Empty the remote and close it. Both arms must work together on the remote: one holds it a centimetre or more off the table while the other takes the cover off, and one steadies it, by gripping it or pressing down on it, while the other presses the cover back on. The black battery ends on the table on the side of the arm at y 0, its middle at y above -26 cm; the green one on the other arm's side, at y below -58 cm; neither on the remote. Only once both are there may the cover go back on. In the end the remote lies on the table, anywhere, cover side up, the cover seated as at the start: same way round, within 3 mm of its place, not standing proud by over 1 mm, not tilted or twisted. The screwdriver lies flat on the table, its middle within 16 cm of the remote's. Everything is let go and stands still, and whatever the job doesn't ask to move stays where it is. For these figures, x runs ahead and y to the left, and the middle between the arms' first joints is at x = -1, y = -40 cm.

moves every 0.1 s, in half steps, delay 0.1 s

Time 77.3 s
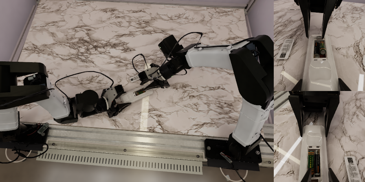C565 R507670331426562474461491592026 L492677321584538538542498409051

R500468476481496512500
R500470480483496510500
R501478484487498507500
R499482488492498505500
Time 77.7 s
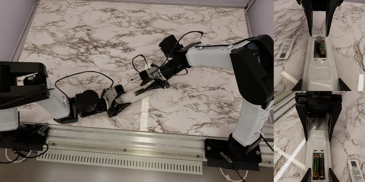C565 R507667328424557468459497591026 L492677321584538538542498409051

R499488494
R500492498
R500494502
R498496504
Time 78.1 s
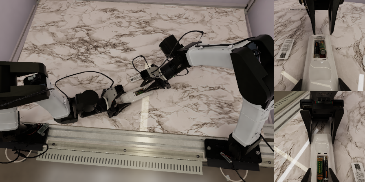C565 R507666327424555466459499591026 L492677321584538538542498409051

R500498504
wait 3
R490508497500498498500
R479514492500494498500
R479514492
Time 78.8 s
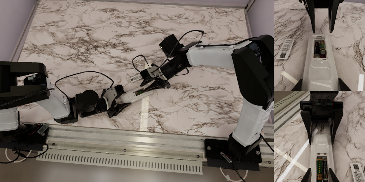C565 R507665328424555467459498591026 L492677321584538538542498409051

R479524490498494496500
R481534486493494495500
R483538487493494495500
R483540489493496495500
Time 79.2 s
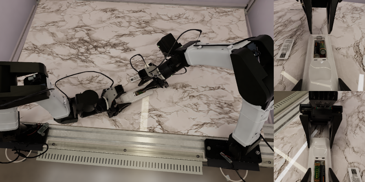C565 R505665327424555465457497590026 L492677321584538538542498409051

R485538489493496495500
R485536489493496495500
R487536489493496495500
R489538491493496495500
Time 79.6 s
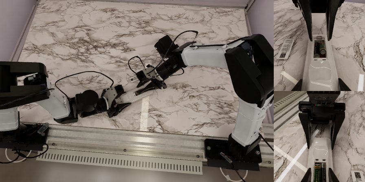C565 R503667327425555464456498590026 L492677321584538538542498409051

R491534491493498495500
R491530491493498495500
R493526491495498494500
R493524491496498496500
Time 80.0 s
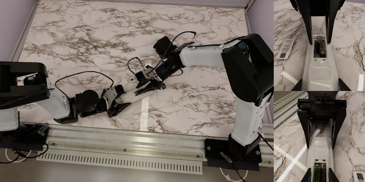C565 R503669327425555463455499589026 L492677321584538538542498409051

R493524491496498496500
R493524491495498494500
R495522490496498496500
R497516494
R500506500
hold
